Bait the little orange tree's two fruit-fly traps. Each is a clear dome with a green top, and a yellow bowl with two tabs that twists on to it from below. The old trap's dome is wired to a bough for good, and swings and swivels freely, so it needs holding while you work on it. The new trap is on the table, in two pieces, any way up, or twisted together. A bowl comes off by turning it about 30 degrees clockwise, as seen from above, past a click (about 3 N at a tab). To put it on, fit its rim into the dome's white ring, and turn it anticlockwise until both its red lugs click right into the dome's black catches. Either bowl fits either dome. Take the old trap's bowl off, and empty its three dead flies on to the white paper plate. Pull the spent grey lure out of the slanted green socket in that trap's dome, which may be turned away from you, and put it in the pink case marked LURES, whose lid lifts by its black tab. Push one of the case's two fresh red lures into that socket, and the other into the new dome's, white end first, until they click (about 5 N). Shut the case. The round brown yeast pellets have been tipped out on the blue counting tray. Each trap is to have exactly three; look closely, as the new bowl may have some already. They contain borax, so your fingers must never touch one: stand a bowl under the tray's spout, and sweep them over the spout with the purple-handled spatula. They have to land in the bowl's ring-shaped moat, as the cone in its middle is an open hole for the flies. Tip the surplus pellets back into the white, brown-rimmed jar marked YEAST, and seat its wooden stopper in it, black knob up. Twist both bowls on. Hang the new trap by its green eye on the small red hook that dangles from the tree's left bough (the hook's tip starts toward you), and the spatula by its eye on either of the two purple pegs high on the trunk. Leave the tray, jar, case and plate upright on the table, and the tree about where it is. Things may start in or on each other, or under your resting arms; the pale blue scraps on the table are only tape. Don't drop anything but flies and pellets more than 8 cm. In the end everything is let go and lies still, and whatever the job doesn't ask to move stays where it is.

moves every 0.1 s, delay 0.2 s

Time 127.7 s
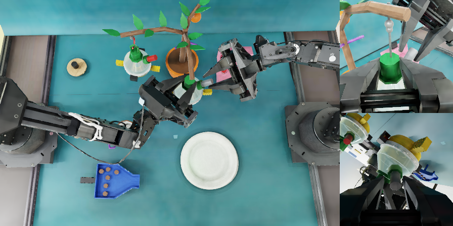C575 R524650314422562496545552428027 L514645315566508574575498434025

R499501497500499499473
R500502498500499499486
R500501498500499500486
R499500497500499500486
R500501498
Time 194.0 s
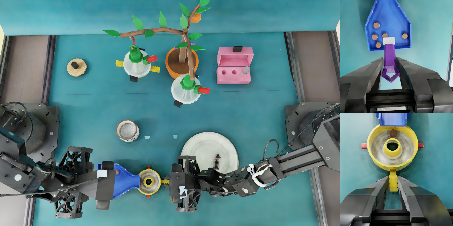C575 R496694250428569502502499600012 L448661250519598498493499400018

L495504502
L496502502
L497502502
L497502501
L497502501
L498500501
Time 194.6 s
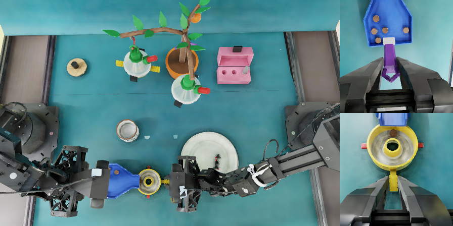C575 R496694250428569502502499600012 L446662250518598498493499400018

hold
hold
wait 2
R499501498501500500490 L500506499
R499504496 L501512499501500501490
R498503493 L500514499
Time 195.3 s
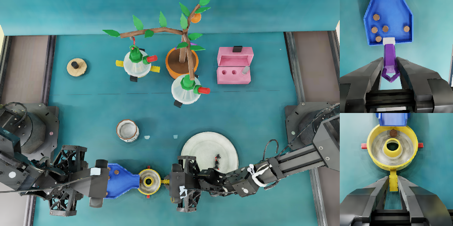C575 R496694250428569502502498600012 L446663250518598498493499400018

R497503491 L500514500
R498503493 L500510500
R499505496 L500506501
R499504497 L508503499
R500504498 L517501499500500500490
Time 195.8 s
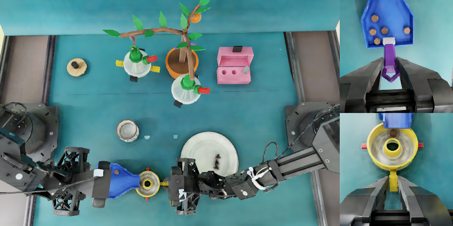C575 R495693248427569502502499600012 L446667250518598498492499400018

R500504497 L524499498
R500504499 L527499499
R500503497 L527499499
R500502499 L527499499
L527499498
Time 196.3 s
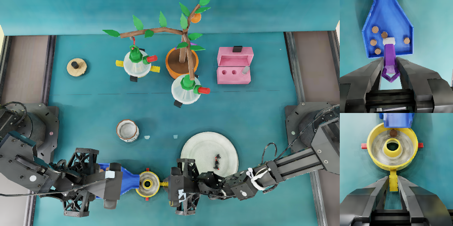C575 R495694248428569503502498600012 L453667249517599498492499400018

L527499499
L524499500
L521499500500498500490
L520499500
L520499500500497500490
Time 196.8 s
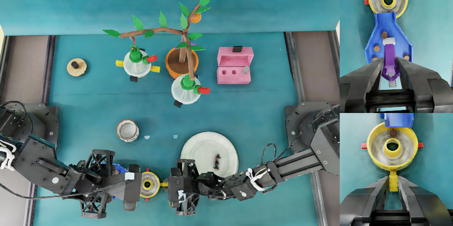C575 R495694247428569503502498600012 L463667249517598498492499400018

L520499500
L520499501500497499490
L518499501
L517498502
L516498502
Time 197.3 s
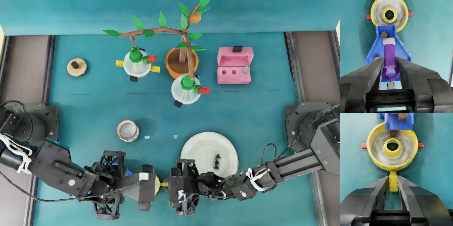C575 R495694247428569503502498600012 L470668248517599498495499400018

L515497502
L511498501
L508497501
L505487501
L503477501
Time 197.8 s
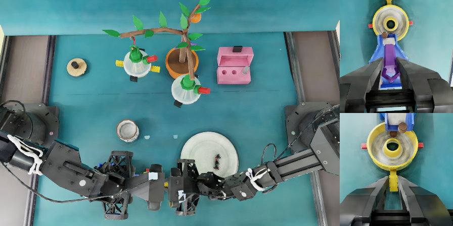C575 R495694247428569503502498600012 L473668248517599499496500400018

L492475506499506499490
L482476509499511498490
L469485515499517498490
L460494518500520499490
L462499517500519499490
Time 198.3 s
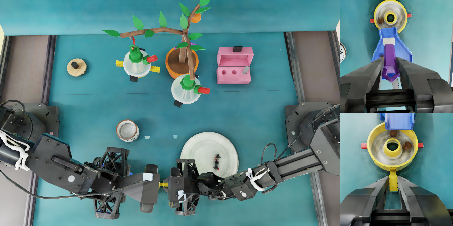C575 R495694247428569503502498600012 L467661250517599497482500402018

L466503515499517500490
R499499500 L475506511499512500490
R499497500 L483506508499507500490
R499497500 L492504504
R499498500 L498500502
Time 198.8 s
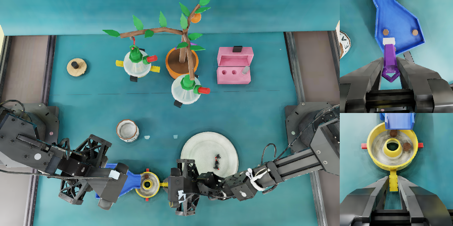C575 R495694247428569503501498600012 L453662256516598493458500409018

R499497499 L501500502
R499498500
R499498501
R499498500
R499498499
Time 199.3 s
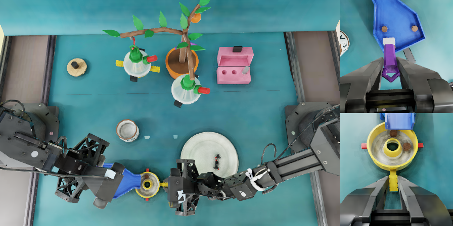C575 R495694247428569503501497600012 L453663256516598492457500410018

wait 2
R500498500
R499498500
R499498500
R499498500
R502497501 L501505499500498500490
R504497502 L502511498500496499490
R504497502 L501514498500497500490
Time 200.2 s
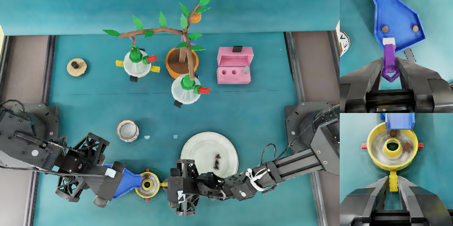C575 R495694247428569503501498600012 L453663256516598492458499409018

R504500503 L500515498
R504500502 L499511498
R503500502 L499507498
R504501502 L507504496500501500490
R504500502 L515502493
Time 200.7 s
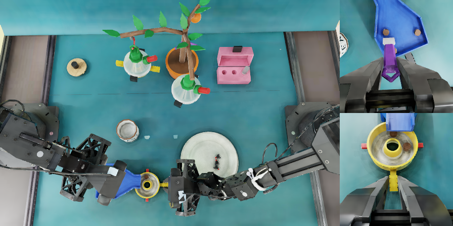C575 R495693247427569502501498600012 L454666256518598492460499408018

R502500502 L521500490
L523499489
L522499488500497500490
L521499487500492500490
L518499488500487500490
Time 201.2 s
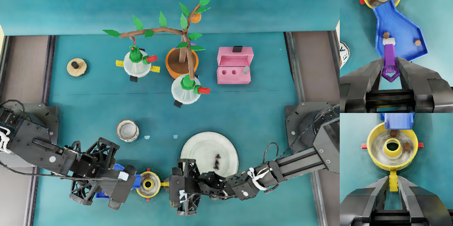C575 R495693248428569503501498600012 L460667254517598492461499408018

L516499488500484500490
L515499489500482500490
L515499490500481499490
L515500492501485500490
L516499493501489500490
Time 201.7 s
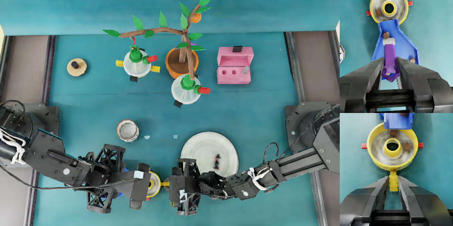C575 R495693248428569503502498600012 L467667250518598496487499401018

L516499495501494500490
L515499497
L514499497
L514499498
L510499499
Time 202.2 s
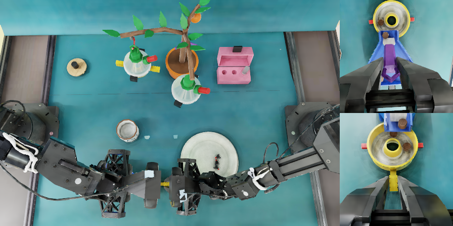C575 R495693248428569503502498600012 L473667249518598499496500400018

L506498500
L504490500
L503483500500500499490
R500502500 L503482500
R499501500 L502484499
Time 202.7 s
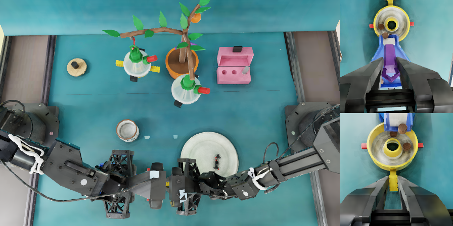C575 R495693248428569503502498600012 L474667249517599500497500400018

L503488499
R500502500 L503490499
L504490499
L504491499
L504492499
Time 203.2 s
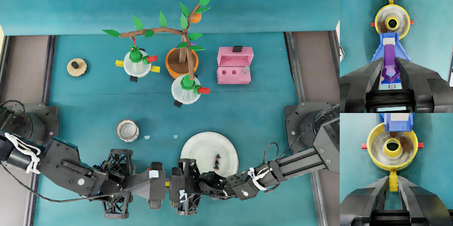C575 R495693248428569503501498600012 L474665249517599500497500400018

L503492498
L503494499
L502496500
L501498500
hold
hold
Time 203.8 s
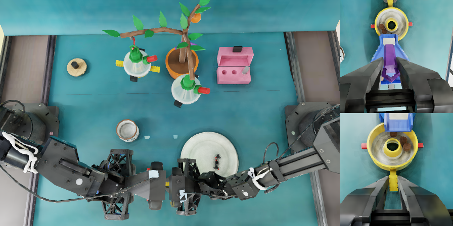C575 R495693248428569503501498600012 L474663249519598499497500400018

hold
L495497504496489502490
L491494509491478504490
L490491512488471504490
L488493513488470505490
L487493512487470505490
L486493511487470505490
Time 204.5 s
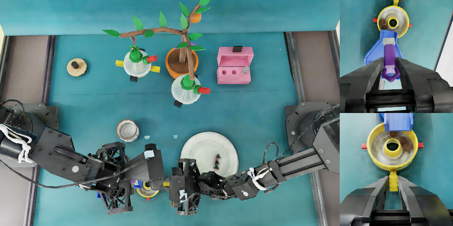C575 R495694248428569503501498600012 L473658252518598492527487405018

L487493511487469506490
L488494510487470506490
L487495511487470506490
L487495511487470506490
L488498513487470506490
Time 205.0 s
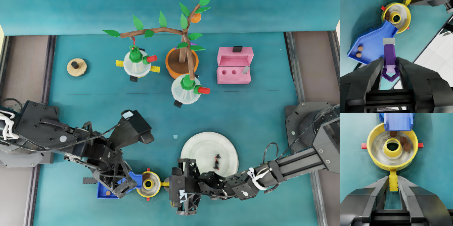C575 R495694248428569503501498600012 L469652256519596480568472432018

L488500513487470506490
L488504516487469505490
L488507518487470506490
L489511520487470506490
L489514521487470506490
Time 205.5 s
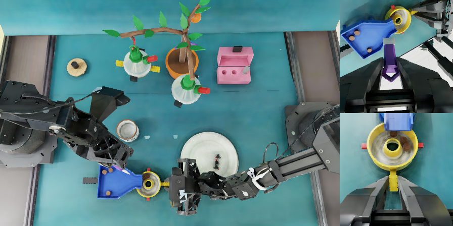C575 R495694248428569503501498600012 L465650263526592471591467476018

L489516523486469506490
L489519525486469506490
L489521526486469506490
L489522526486469506490
L488522526485469507490
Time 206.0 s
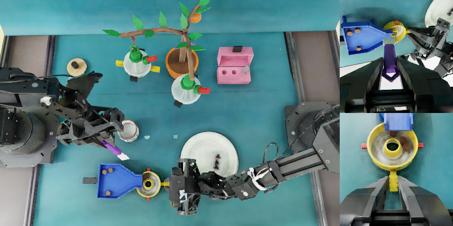C575 R495694248428569503501498600012 L462653275536587468592472527018

L488522526485469507490
L489522525485469506490
L489522525485469506490
L490521521486473506490
L490519518488476506490
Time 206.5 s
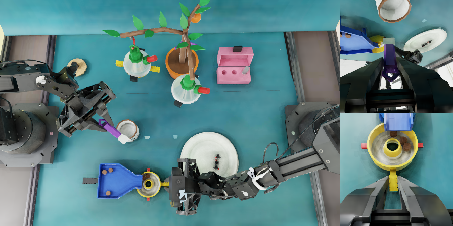C575 R495694248428569503501498600012 L458659288547583470570485570018

L493515511491484504490
L497510507493489503490
L498509502495494503490
L497509498496497503490
L497509497496498503490
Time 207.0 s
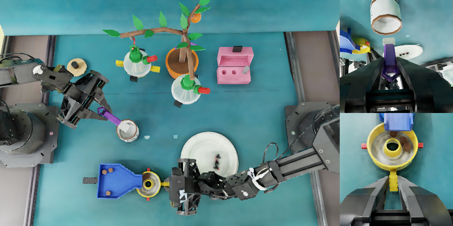C575 R495694248428569503501498600012 L457662294552581474553494585018

L496510496496498503490
L496509497496498503490
L496509497497499504490
L497508498498499503490
L498506498
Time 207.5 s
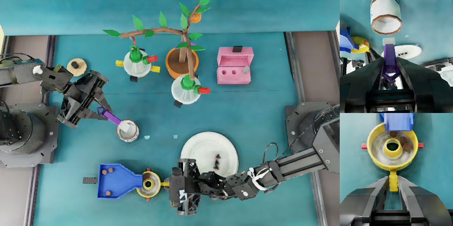C575 R495694248428569503501498600012 L457662294552581473552495586018

L499504498
hold
hold
hold
hold
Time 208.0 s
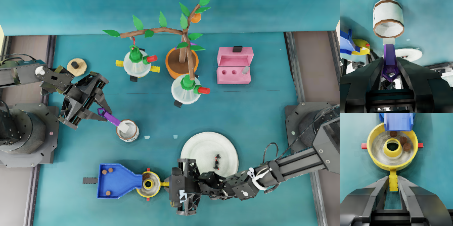C575 R495694248428569503501498600012 L456664294551582472551497586018

R506501496 L502510498499501501490
R512501492 L504519497
R520500487 L505524496
R527500485 L506524496
R529498484 L504520498498500496490
R530497484 L501517500496500493490
R520481490 L498514503494498490490
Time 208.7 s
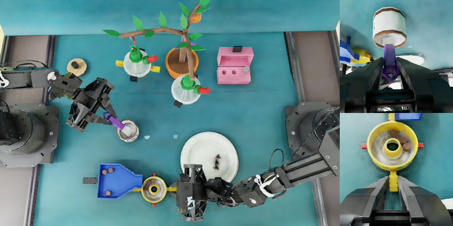C575 R502694242428569503502498600012 L458673292551581470552499585018

R510467495499500501490 L498512504493497489490
R505467500 L497511504492497489490
R503474502 L498510503491498489490
R504487503 L499506502494498492490
R503493502 L499503501496498497490
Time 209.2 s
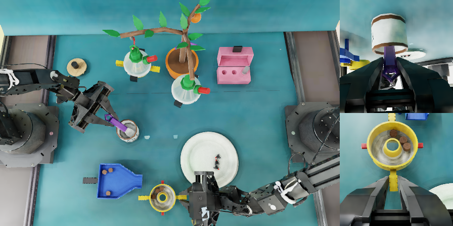C575 R507685239427568502501499600012 L458679293563568463552497585018

R502497502 L499499501499499499520
R502497502 L498498501500500499520
R502497501 L498498501500500499516
R502497501 L499498501
R502499501 L488487506501500499500
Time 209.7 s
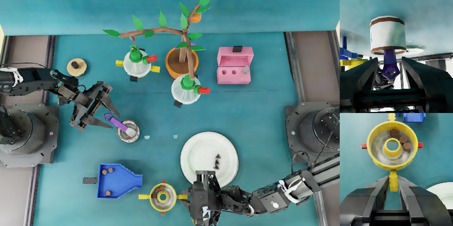C575 R507683239427568502502499600012 L458679294566565463551498586036

R502500501 L477476513502501499500
R501501501 L476472515510505498500
L480473512517510498500
L484477507524514498506
L487478506527516498506
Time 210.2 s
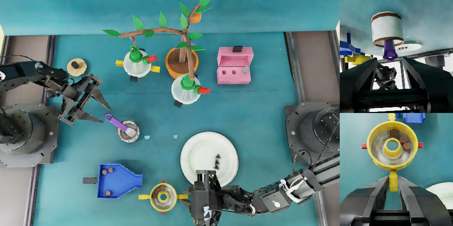C575 R507683239427568502502499600012 L450672297564568465555490583036

L488478506529517498506
L489478505530518498500
L489478506530517498505
L489478506530517498500
L489478507530517498505
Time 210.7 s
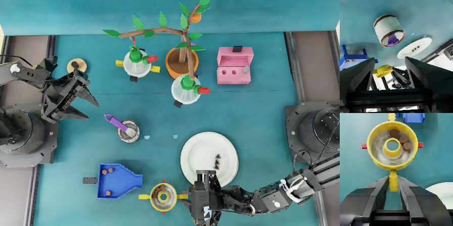C575 R507683239427568502502499600012 L444663298559579481572459556045

L490478507530517498500
L491477507530518498506
L491476507530518498500
L499476509529518497505
L507476510529519495500
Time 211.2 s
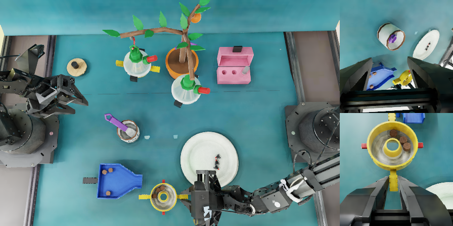C575 R507683239427568502502499600012 L438656299558581501580442515052

L523477513528520493500
L535477515527520492500
L548478517526520491500
L557479517526520490500
L562479516527519488500
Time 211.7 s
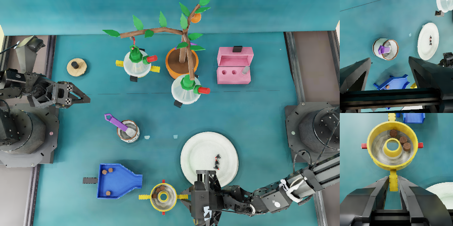C575 R507683239427568502502499600012 L447648303567573513572439468055

L563481514527517488500
L563483512528516488500
L563485510529515489500
L561486508530513489500
L560488506531513489500
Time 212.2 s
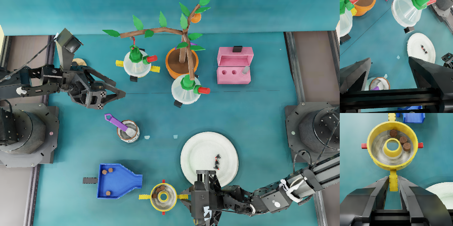C575 R507683239427568502502499600012 L473645308581556519550452429055

L556490503532512489500
L553492501532510490500
L544493500527506491500
L537493499523504491500
R502502501501500499490 L525492499517502493500
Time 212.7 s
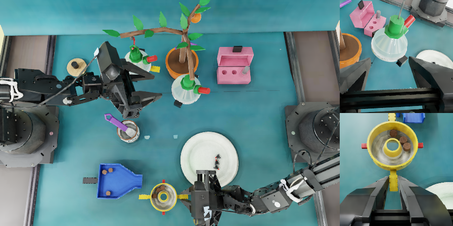C575 R507683239427568502502499600012 L495646309590537525532485406055

R502503503 L516491500512502494500
R502503503 L509488501507501495500
R502502502 L506487502505500496500
L504488501503500497500
L504488501502500497500
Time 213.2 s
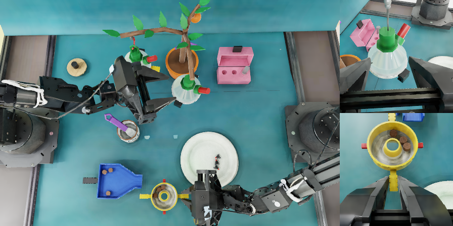C575 R508684240428569502501498600012 L501647309591529528530498405055

L504488501503501497500
L504488501503501497500
L502491501
L502493500
L501494500
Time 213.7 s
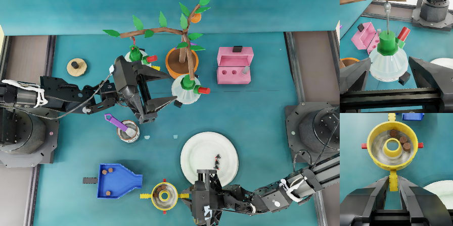C575 R508684240428569503501498600012 L502645309592527528529499404055

L500496499
L500498500
L500498500
hold
hold
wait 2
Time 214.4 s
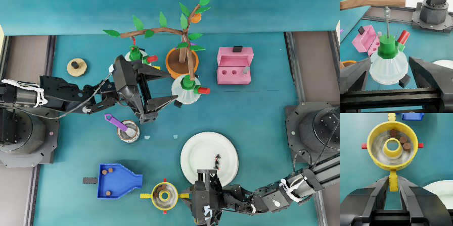C575 R508684240428569503501498600012 L502644309592526528529500404055

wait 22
L509502504
L517504507499500501500
L517506508
L515508510
L513508509
L512508508
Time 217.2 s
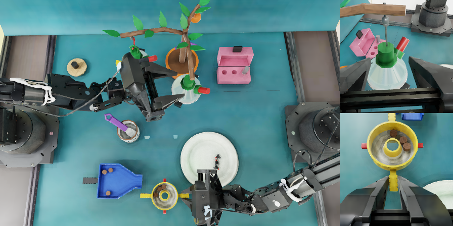C575 R508684240428569503502498600012 L508644310593526527529499404055

L510507508
L508507508
L507507506
L507507506
L508507506
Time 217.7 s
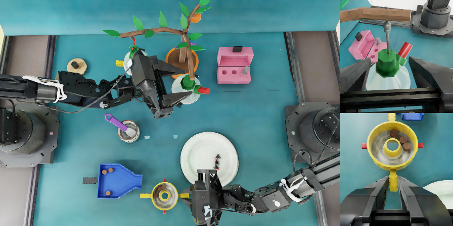C575 R508684240428569503502498600012 L512645312593526527529499404055

L506505506
L502505506
L500505505
L500505504
L500505504
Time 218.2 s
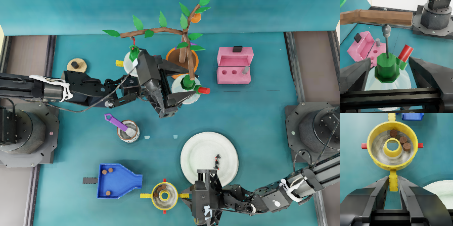C575 R508684240428569503502498600012 L514645313593526527528499404055

L500505504499499501460
L500504503499499501460
L500502502500499500460
L500501500500500500477
L500500500500500500477
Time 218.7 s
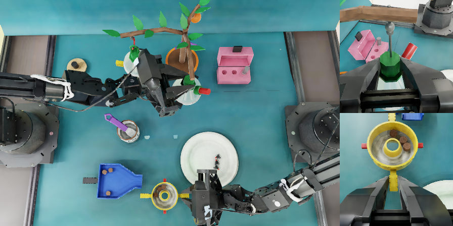C575 R508684240428569503502498600012 L514646313592527528529499404025

L500501501500500500477
hold
hold
hold
hold
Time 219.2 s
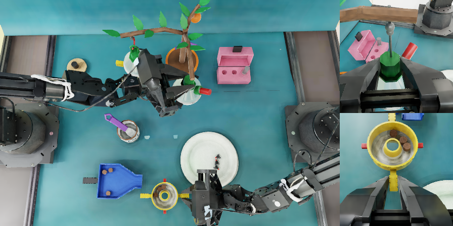C575 R508684240428569503502498600012 L514646313592527528529499404025

R520501512501509501490
R541503523503518502490
R536499539505525504490
R523498551506528505490
R506496563505532506490
R498497568505533505490
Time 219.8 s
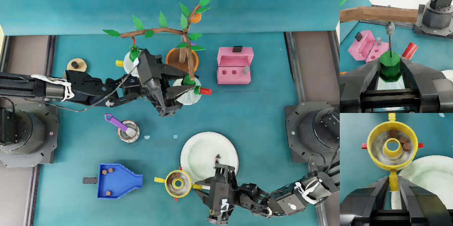C575 R519684251428565524527495596012 L514646314592527528529499404025

R497499570505534505490
R496500570505534505490
R495499568505533505490
R495499568505533505490
R496499567506533505490
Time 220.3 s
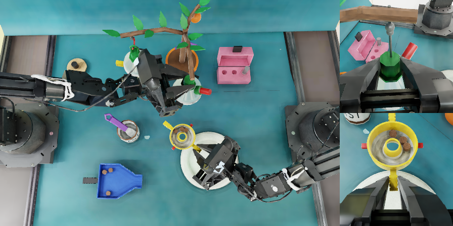C575 R518681280444557561571494570012 L514646314592527528529499404025

R497498566506533505490
R498492545504523503490
R497486523502512502490
R497491506501504501490
R497495501
